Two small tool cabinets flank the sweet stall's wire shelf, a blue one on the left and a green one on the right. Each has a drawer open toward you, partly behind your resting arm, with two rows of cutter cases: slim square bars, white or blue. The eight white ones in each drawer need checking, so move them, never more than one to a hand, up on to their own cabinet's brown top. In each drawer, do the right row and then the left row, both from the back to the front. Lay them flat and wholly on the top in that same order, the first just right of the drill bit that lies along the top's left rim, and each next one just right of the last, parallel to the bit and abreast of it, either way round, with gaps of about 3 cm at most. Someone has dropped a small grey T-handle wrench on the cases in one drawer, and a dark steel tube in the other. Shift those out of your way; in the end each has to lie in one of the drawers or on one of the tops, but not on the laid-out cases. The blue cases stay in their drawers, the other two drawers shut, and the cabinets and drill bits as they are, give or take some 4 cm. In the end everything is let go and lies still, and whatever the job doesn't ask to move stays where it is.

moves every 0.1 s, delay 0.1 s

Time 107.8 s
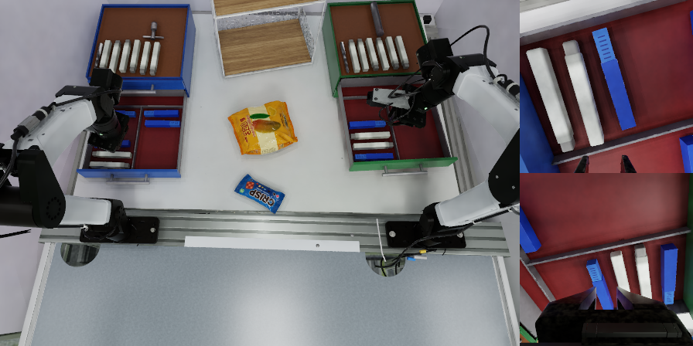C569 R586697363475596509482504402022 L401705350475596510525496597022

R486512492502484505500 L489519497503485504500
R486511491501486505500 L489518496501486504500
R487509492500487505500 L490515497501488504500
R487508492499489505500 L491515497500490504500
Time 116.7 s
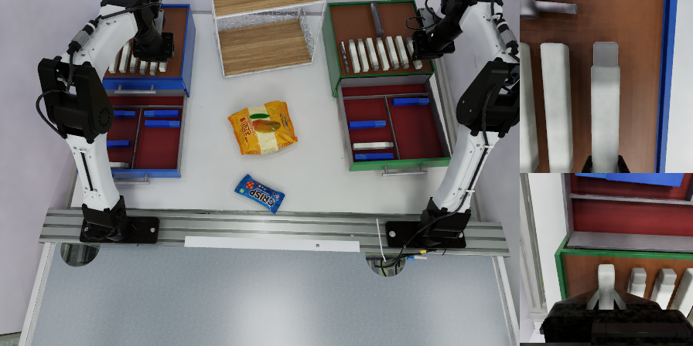C569 R613696416495597525401497489015 L430693409499596527600501498015

R499493507506504499490 L498505509504500498490
R497495506505503499490 L497507507503500498490
R496498504505503499490 L496507507503500498490
R496499503504503499490 L495507506503499499490
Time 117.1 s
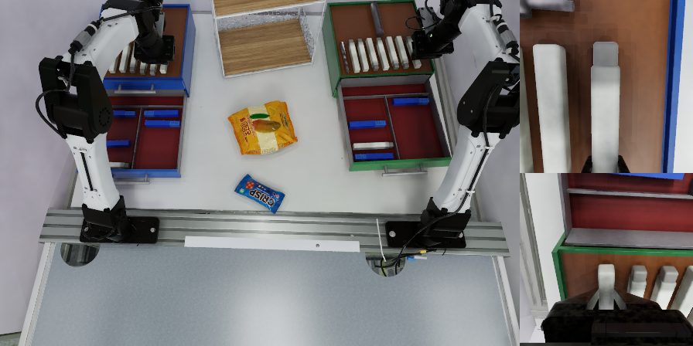C569 R613696417495596527401498490015 L430695409499596528600501498015

R496499502503503499490 L496505506503499499490
R496498502502502499490 L498502506503500499490
R497498501502502499490 L498499506503500498490
R497498501 L498499506503500498490
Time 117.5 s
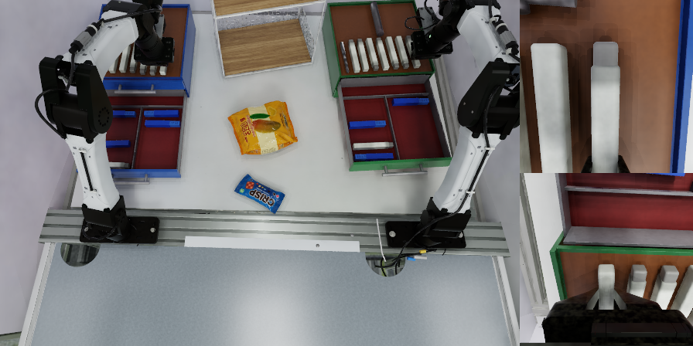C569 R612697417496596529400499490015 L429697410499596528600501498015

R497498501 L498500505
R497498500 L498500505
R497498500 L499499504
R498498500 L500498503
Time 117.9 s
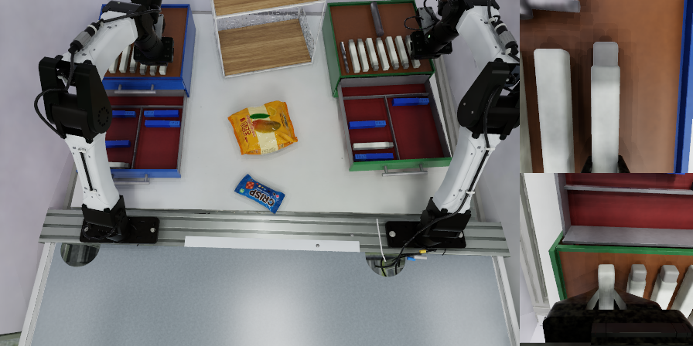C569 R612697417497595530400500491015 L429697410500596530600501498015

R499498500 L500498501
R499498500 L500498500
R499498500 L500498499
R499498500 L500498499
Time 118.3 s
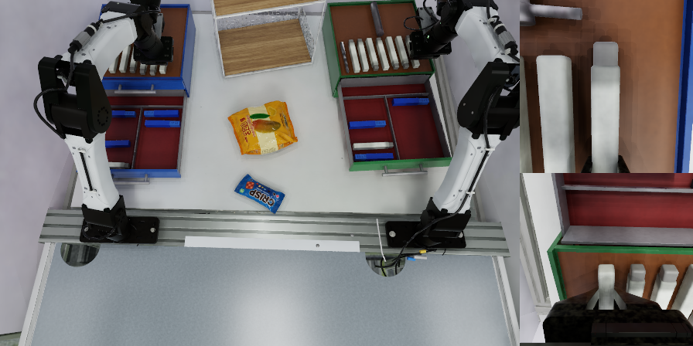C569 R612697417498595530400500492015 L429698411501595531600500498015

R499498500 L500498499
L500498499
R499498500 L500498499
hold
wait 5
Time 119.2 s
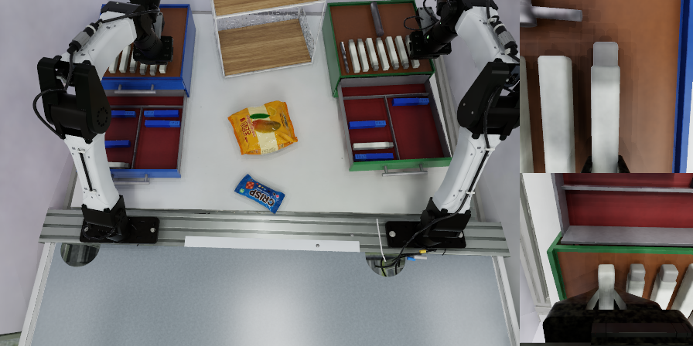C569 R612697417498595530400500492015 L429697411501595531600500498015

hold
R500498500500500501514 L500501499499500500514
R500498500500500501508 L500500499499500500507
R500491499500500501506 L500493499499500500506
R501483500 L500485499
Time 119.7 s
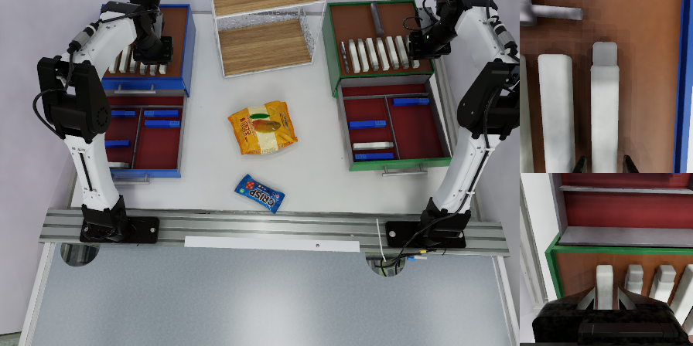C569 R611697417497595530400499492024 L429697411501595531600500498024

R502467501 L500469500
R503451504 L500455502
R501456501503495499500 L498460497501494500500
R499473493500490499500 L496474490499489501500
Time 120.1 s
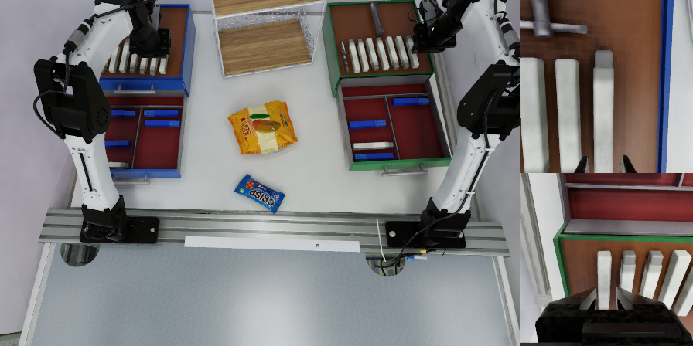C569 R611690417497595530400499492022 L429690411501595531600500498022

R495497478496482498500 L490493475496481502500
R492500471497476497500 L486501468496475502500
R488498465500473497500 L482503461497471502500
R486491465504471498500 L479503458498470502500
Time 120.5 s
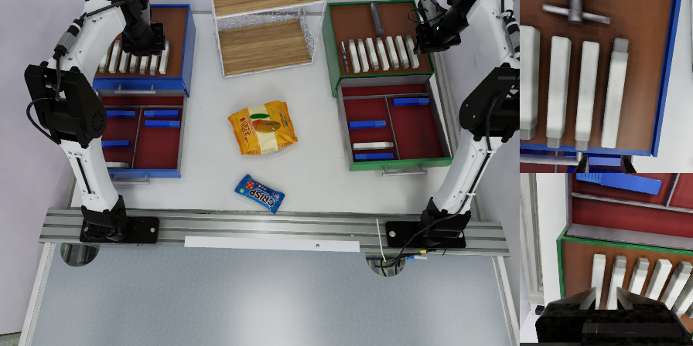C569 R609686411493596526402498478022 L426683405497595530599499512022

R488488479506477498500 L484501469500475502500
R488490481507476499500 L484503470500476503500
R487495481506476498500 L483505469500475503500
R490502481504479499500 L485508472499478503500
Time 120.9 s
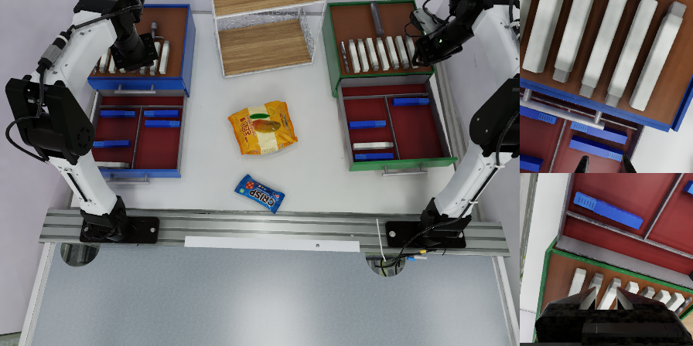C569 R605683400487596525409499458022 L421682394490596528594500534022

R488499478505478499500 L483506470500477503500
R487496478506477499500 L482503469500476503500
R489497481505480499500 L483506471499478503500
R487496478505478499500 L481505468499477504500
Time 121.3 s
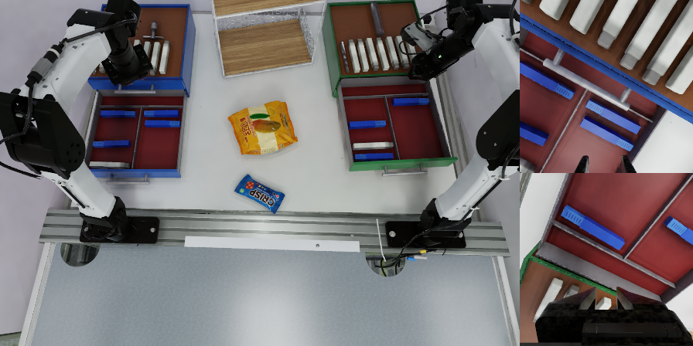C569 R601684390483596522419500441022 L417682384484596525586501552022

R486497476505476499500 L480506465498475504500
R489501478503479499500 L481508468497478504500
R487499476504478500500 L479509465497477504500
R487499474503477500500 L477511463497475504500
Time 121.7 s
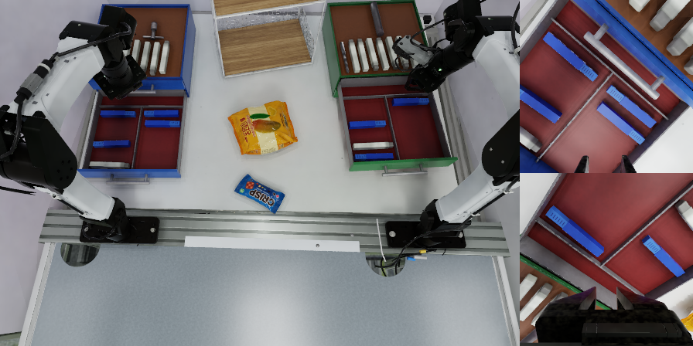C569 R596683382480596521432502427022 L414682375480595522575501567022

R489502475502480500500 L478513466496478504500
R488502475502479500500 L478517466496477504500
R487504474502479500500 L479523467496477504500
R488506473501479500500 L479527467496478505500
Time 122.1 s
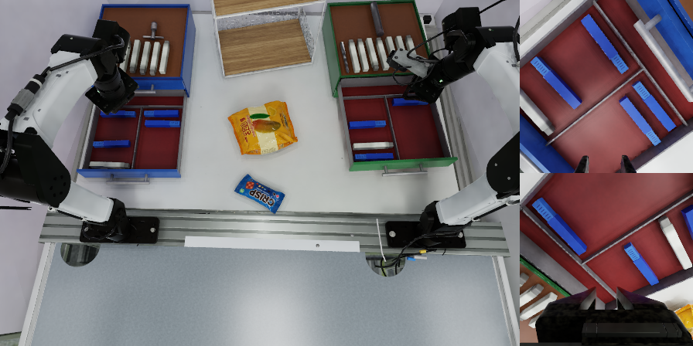C569 R593682374476595520446504416022 L409684365476596516561502579022

R487511472501479500500 L480530469497478505500
R488515474501480500500 L480531473499478504500
R488520473501480500500 L480535472499478504500
R491516484501484501500 L483527481499482504500
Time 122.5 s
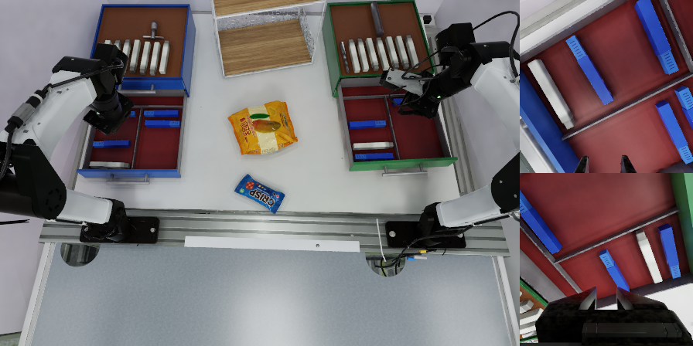C569 R589686364474595514462504407022 L405692354473596508545505589022

R491519487503484501500 L485527482499483504500
R490522488503483501500 L485528483500482504500
R489528484503483501500 L483532478499482505500
R490522488503485501500 L485527480498484505500
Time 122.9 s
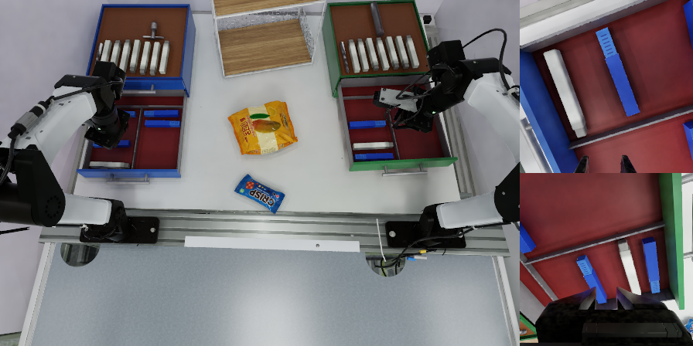C569 R586692356472596510476503403022 L401700347472596504531505595022

R493519494504486502500 L487523487499485504500
R494516499504486502500 L489520491499485504500
R495516499503486502500 L489520491498485504500
R495514498502487501500 L491518491497487504500
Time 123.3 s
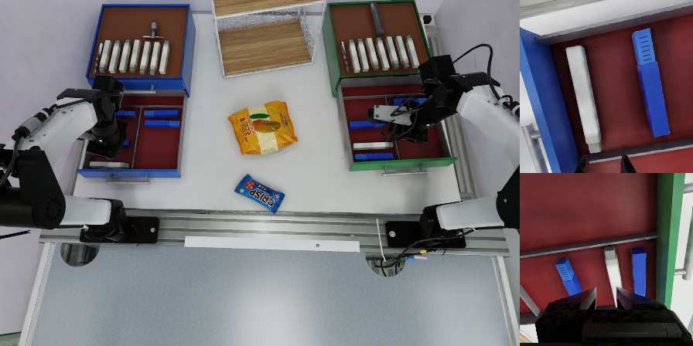C569 R585698352471595508488504401022 L399706343472596500518505598022

R495513498502489501500 L492517491497489504500
R495513498501490501500 L492517490496490504500
R497511499501493501500 L493516490495492504500
R497510500500493501500 L493515491494492504500
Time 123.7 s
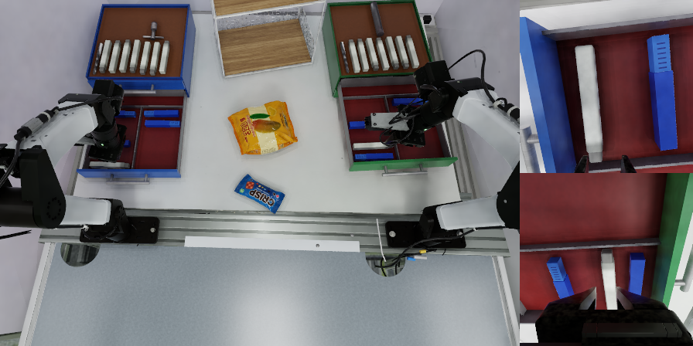C569 R584701351470595507497506400022 L398709342472596500510503599022

R498511501500493501500 L493516492494492504500
R498512500500493501500 L493517491494492504500
R498511500499494501500 L493515491494494503500
R498510500498496501500 L494512491494495503500
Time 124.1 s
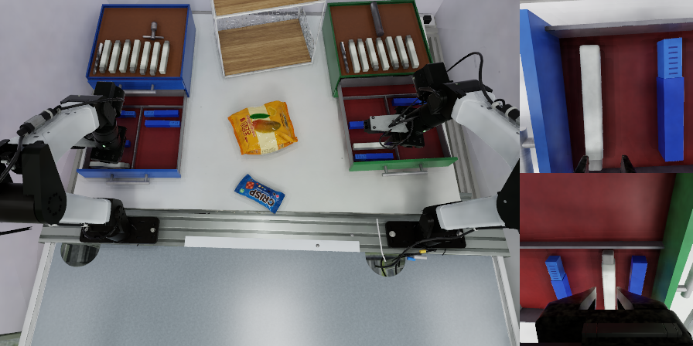C569 R583702351470595507501508400022 L398711342472596498505503600022

R498507501498497501500 L494509492494497503500
R498508501498498501500 L495509492494497503500
R498507500498498501500 L496509492494498503500
R498507500498498501500 L496509492494498503500
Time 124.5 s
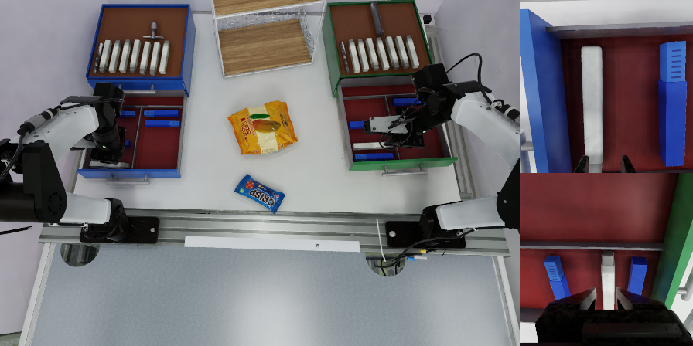C569 R583702351470595507503508400022 L397711342472596498503503600022

R499507500498498501500 L496508492494498503500
R500505499 L496504494496498503500
R500502500 L497501497498499502500
L498499499
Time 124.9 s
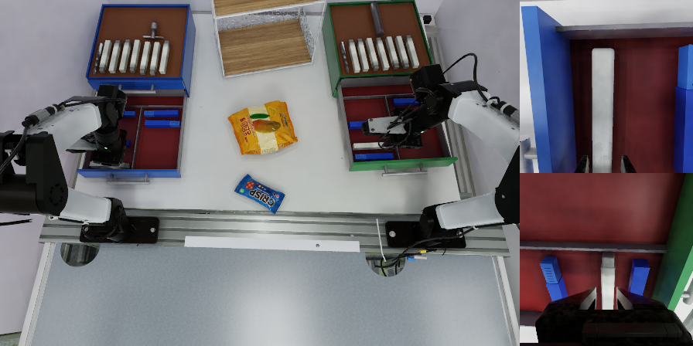C569 R583704351469595505505506400022 L397714340470595493501508600022

hold
hold
hold
hold
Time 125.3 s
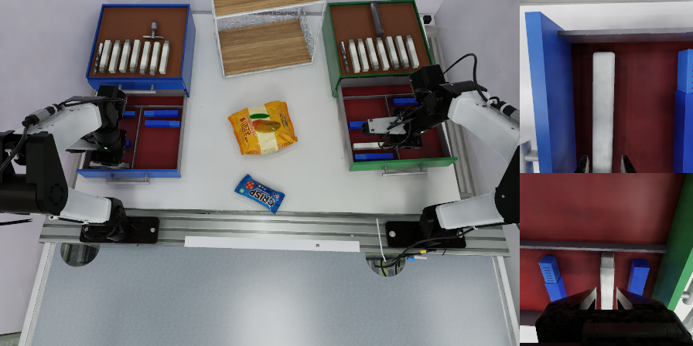C569 R583704351469595504505506400022 L396714340469595493501508600022

R500503501499501500510 L500503499498500500509
R500506501497501500510 L500505500497500500509
R500508501496501499507 L500508500497500500507
R500509501496501499500 L500509501497500500500
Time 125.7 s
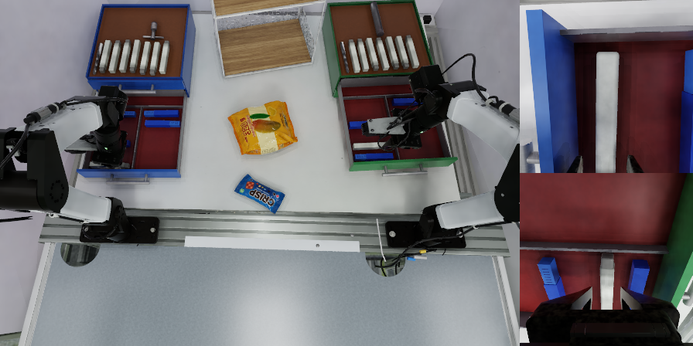C569 R582705350469595503505505400031 L396715339469595490501511599030

R500506502 L500506503
R500505502498501500500 L500507503499500500500
R501506502498501499500 L501507502498501500500
R500507501497501499500 L501508501
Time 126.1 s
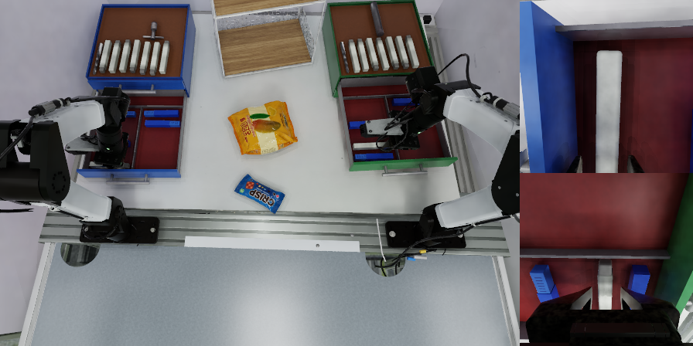C569 R583708350469595499505501400032 L396717339469594487501514599031

R500505501 L501506501
R500502502 L501503501
R501500502
R501499502
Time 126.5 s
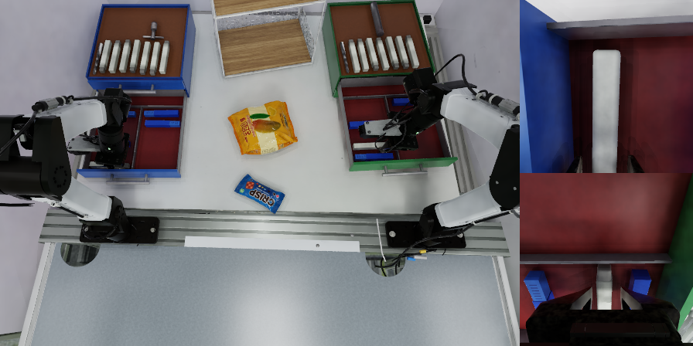C569 R583710350470595497505499400032 L396719339469594486501515599031

hold
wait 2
R501499501500501500476 L501501500499501500476
R501499501500501500476 L501501500499500500476
R500492501500501500484 L501493500500500500484
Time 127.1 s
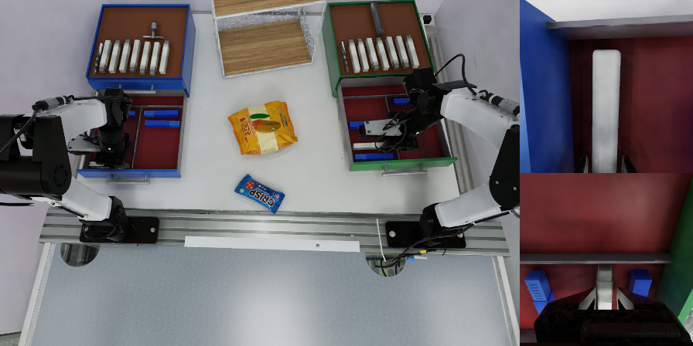C569 R583710350470595497505499400023 L396719339469594486501515599023

R500484500500500500493 L500485500500500500492
R501467502500502500493 L501467501500502500492
R501450504501504500493 L502450503500504500492
R505438509501511500490 L506436513502511500490
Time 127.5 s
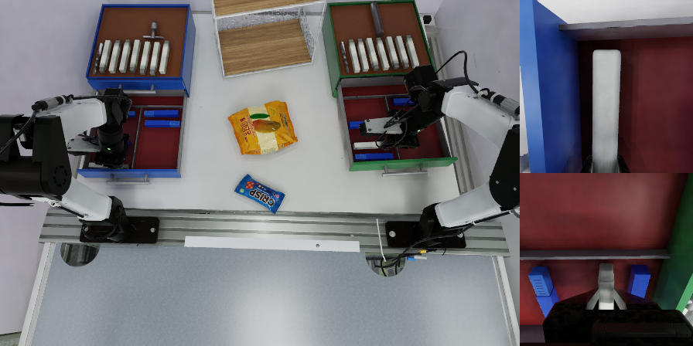C569 R582706351470595497505499400015 L396716339469594484501518598016

R509433511501518500490 L509430517502518500490
R514447512499521500490 L512438516499522500490
R516462513497522499490 L512446515497522501490
R517474513496521499490 L512451516497520501490
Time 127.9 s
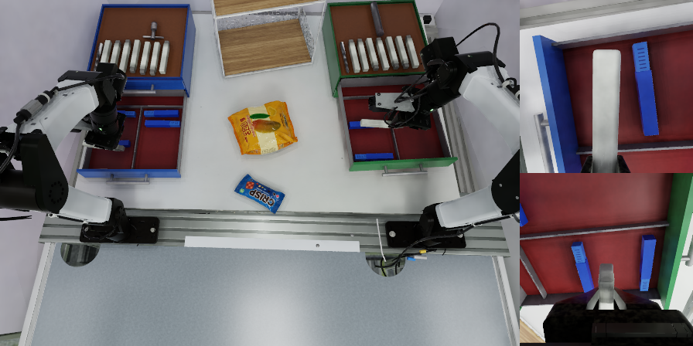C569 R584689357469595505492502400015 L399699346468594493515512598016

R512484509497515499490 L508464510497515501490
R514492516498516499490 L509470515497516501490
R517496521499518499490 L512474519497518501490
R517496524500518498490 L513475522498518501490
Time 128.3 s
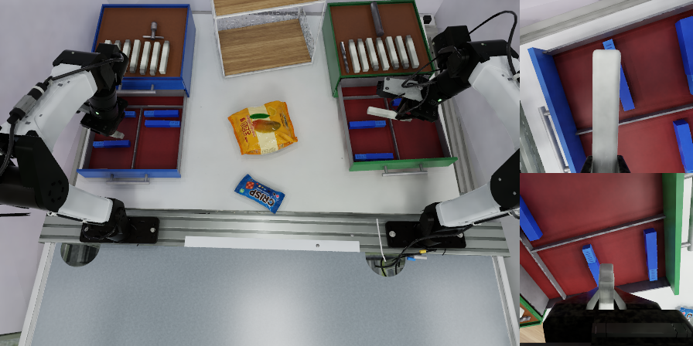C569 R587685361469595506476498403015 L403689351467594497530514594016

R520495532501521498490 L517479531501521501490
R520494537502523498490 L518485534501523501490
R517494532503519498490 L513490527501519501490
R519494535503520498490 L516492532502520500490
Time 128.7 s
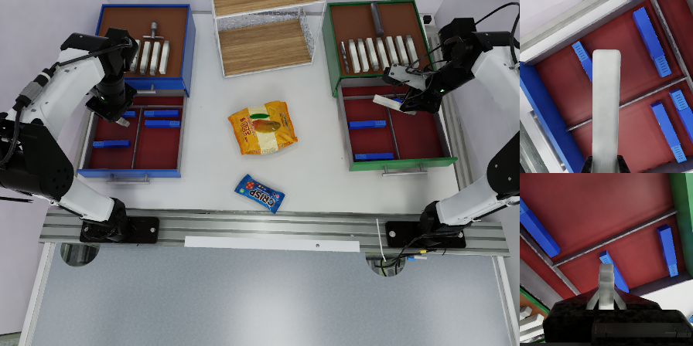C569 R591685368471595509459496409015 L408685359467594502547515587016

R520494536503522498490 L517491537503522500490
R518493532504518498490 L516490534504518500490
R521494535504521498490 L519490540505521499490
R522494536504522498490 L520491541505523499490
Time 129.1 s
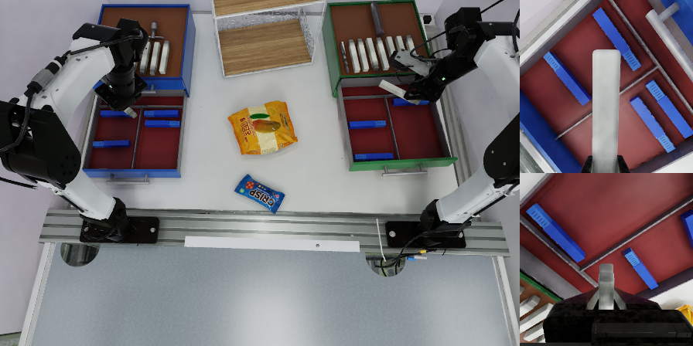C569 R596685376473595513444496417015 L412686367468594505561517577016

R518492532504518498490 L516490535505519499490
R521493536504520498490 L520490540506521498490
R522493537504522497490 L523490542505523498490
R520493532504519497490 L520489536505519498490
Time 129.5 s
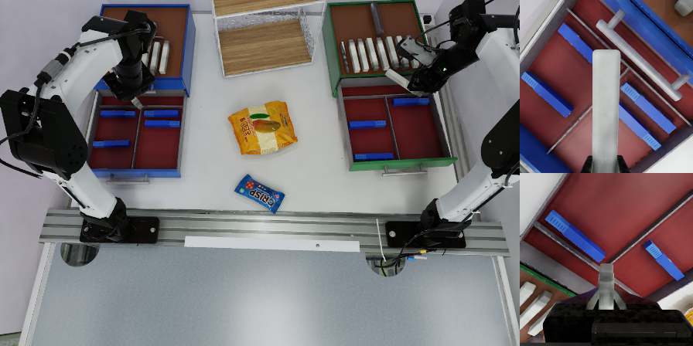C569 R600686384476595517431495428015 L416686375469594511574517565016

R523493535504521497490 L524490539505521497490
R525493536503523498490 L526491540505523497490
R522492532504519498490 L523489535505519496490
R524493533503521497490 L527490538505521496490
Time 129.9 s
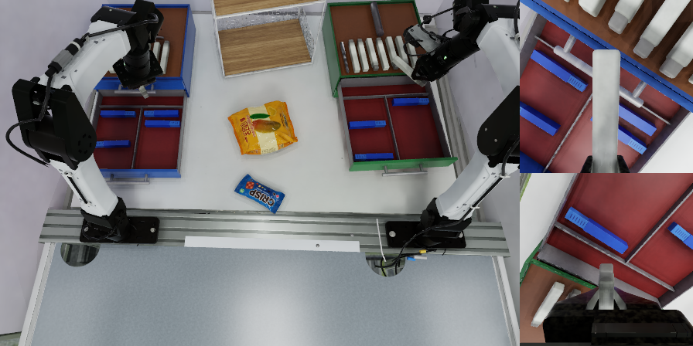C569 R604685393480595522419496442015 L420686384471594516585517550016

R525494532502523497490 L529490540504523496490
R521491530503519497490 L526489535505520496490
R525492532503521497490 L529489538505522495490
R527494530502523498490 L530490538504523495490
